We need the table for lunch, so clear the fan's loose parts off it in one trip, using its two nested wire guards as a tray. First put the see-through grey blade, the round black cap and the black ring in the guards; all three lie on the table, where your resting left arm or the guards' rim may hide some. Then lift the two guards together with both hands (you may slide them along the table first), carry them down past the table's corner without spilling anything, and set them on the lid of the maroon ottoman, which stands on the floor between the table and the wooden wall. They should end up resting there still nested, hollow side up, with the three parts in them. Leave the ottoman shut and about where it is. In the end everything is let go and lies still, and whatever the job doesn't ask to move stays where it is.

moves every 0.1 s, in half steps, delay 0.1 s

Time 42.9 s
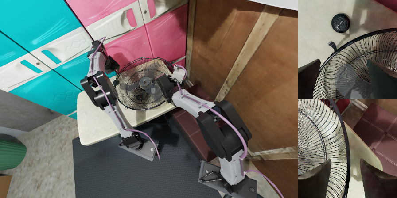C559 R505663360526557578589517458049 L399648391466587534572501569079

R500536492 L465486508
R501536494 L465488508
R501536494 L465488508500496502500
R503530493 L470490503
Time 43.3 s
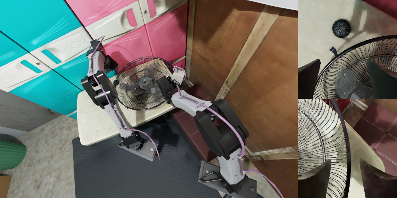C559 R505666360526556578589517458049 L397648393465587535571501570079

R502526491 L474488502
R502520491 L479488499
R502520491 L479486499
R502520491 L479488497
